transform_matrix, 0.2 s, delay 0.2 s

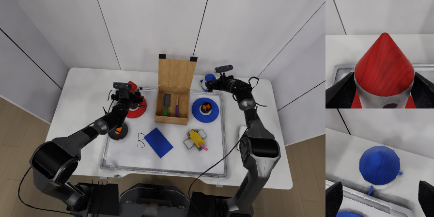R 570 -255 112, 60 23 -77, 35 -94 -1, 86. L 466 158 133, 82 -1 -57, 0 -100 2, 62. Camera 63 -20 876, 40 2 -92, 9 -100 1
right matrix: 0.720 0.351 0.599 0.570 0.266 -0.936 0.229 -0.255 0.641 -0.005 -0.768 0.112; gripper: 0.086
left matrix: 0.568 0.002 0.823 0.466 0.014 -1.000 -0.007 0.158 0.823 0.015 -0.568 0.133; gripper: 0.062

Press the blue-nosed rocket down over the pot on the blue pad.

left matrix: 0.554 -0.006 0.833 0.468 -0.005 -1.000 -0.004 0.159 0.833 -0.002 -0.554 0.133; gripper: 0.050
